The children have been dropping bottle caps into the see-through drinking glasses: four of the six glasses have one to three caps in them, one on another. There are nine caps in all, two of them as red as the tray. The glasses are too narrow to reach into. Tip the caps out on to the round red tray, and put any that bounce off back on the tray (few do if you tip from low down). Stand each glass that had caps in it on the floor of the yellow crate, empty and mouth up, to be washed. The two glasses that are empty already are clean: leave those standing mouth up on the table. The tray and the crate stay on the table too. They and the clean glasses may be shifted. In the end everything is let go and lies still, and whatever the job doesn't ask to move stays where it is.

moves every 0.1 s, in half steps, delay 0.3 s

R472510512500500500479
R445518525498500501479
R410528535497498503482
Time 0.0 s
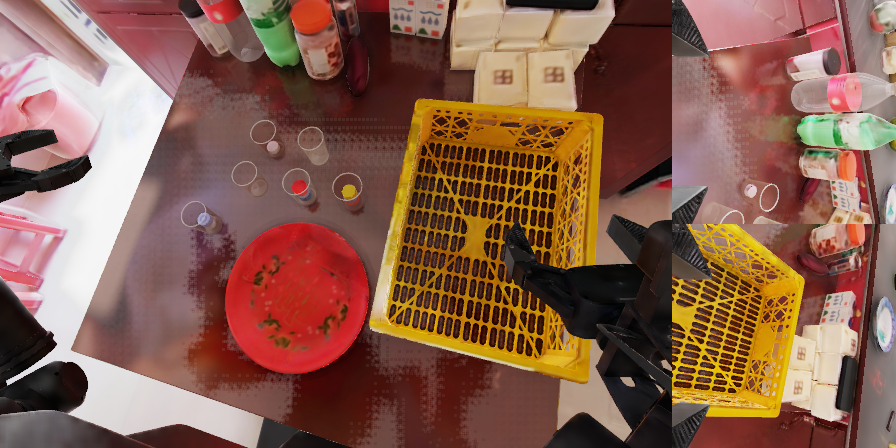C570 R549621290500559581600499501103e509610176 L358623338545560566582501443104e370615230

R397532541496498501492
R386532546e482506509
R384532546e484506515
R388534543497496503500
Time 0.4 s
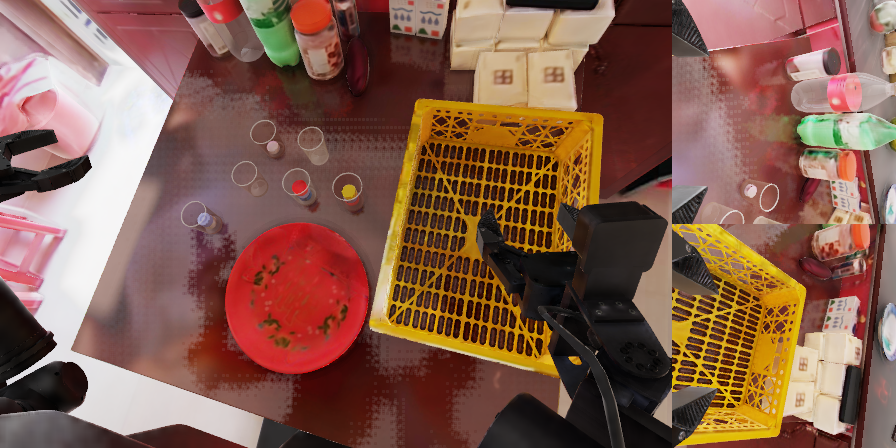C570 R538626295502561580600498499082e505611177 L358623338545560566582501443104e370615230

R386536546495498504500
R387532548
R385532548499496502500
R386532546497496503500e474510539
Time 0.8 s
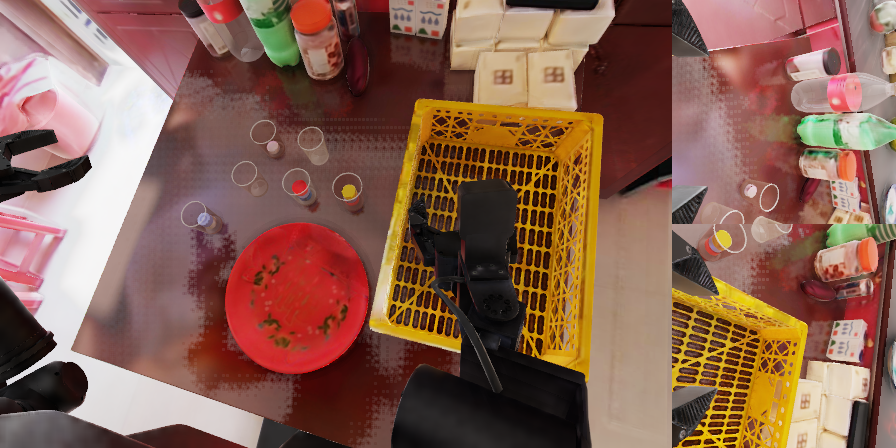C570 R517633304502562578600498499082e500613180 L358623338545560566582501443104e370615230

R389532547e495510545
R400542544496498501500
R410552541
R429560533
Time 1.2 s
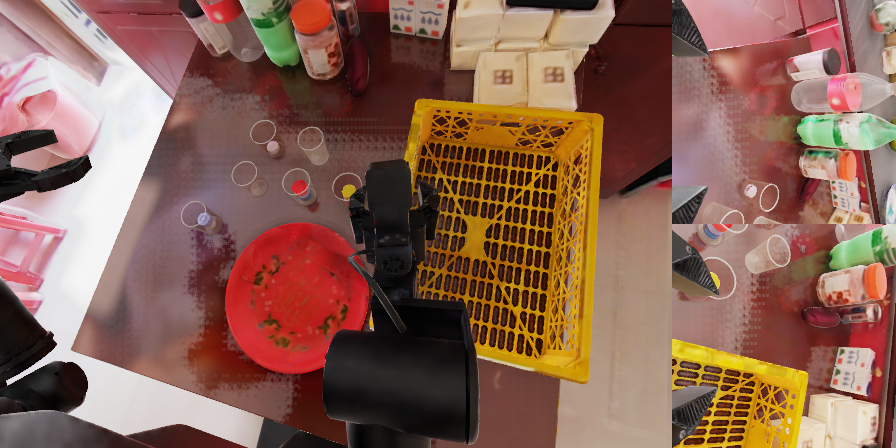C570 R498639312501564577600499500082e493615186 L358623338545560566582501443104e370615230

R444568523
R466558512
R479542506e522504512
R493518504e522502510
